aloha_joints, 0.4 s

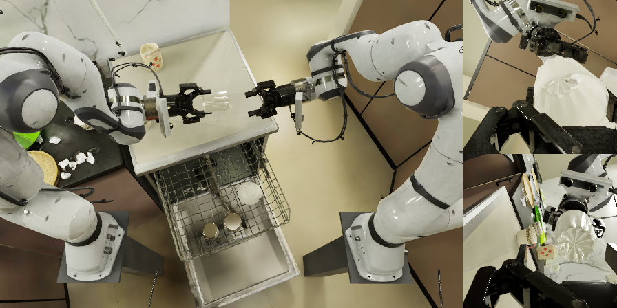R joints 12 25 11 -127 93 104 -50, 407 -38 177, -23 97 -10, 21 15 96, 88. L joints -19 10 -5 -148 -121 109 41, 407 87 195, 20 -97 -11, -48 0 -88, 71. Camera -191 17 1051, 42 0 -91, 0 -100 0
[-0.323, 0.170, -0.084, -2.582, -2.106, 1.896, 0.718, 0.81, 0.206, 0.443, 0.193, -2.221, 1.620, 1.812, -0.881, 1.00]

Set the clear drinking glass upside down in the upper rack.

[-0.316, 0.227, -0.085, -2.597, -2.157, 1.761, 0.788, 0.36, 0.179, 0.483, 0.206, -2.176, 1.658, 1.731, -0.884, 1.00]
